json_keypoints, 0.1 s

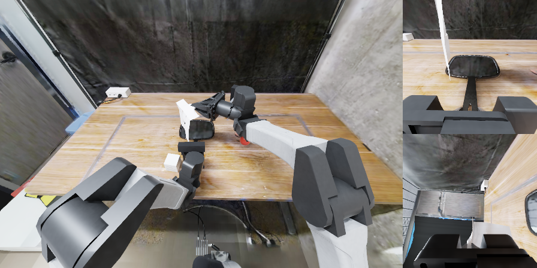R 567 61 217, 56 83 -3, 5 -7 -100, 7. L 482 64 9, 96 2 -26, 2 -100 0, 28. Camera 114 20 539, 69 2 -73, 2 -100 -1
{"right": {"points": [499.9, -38.9, 220.1, 566.0, 61.7, 229.9, 567.4, 59.8, 203.1]}, "left": {"points": [365.8, 61.4, 40.4, 482.0, 39.8, 9.0, 481.0, 87.7, 8.8]}}

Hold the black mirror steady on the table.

{"right": {"points": [507.3, -7.8, 215.8, 576.3, 90.9, 217.1, 577.1, 88.6, 197.3]}, "left": {"points": [363.7, 62.3, 42.8, 478.5, 42.8, 8.1, 478.7, 81.1, 8.4]}}
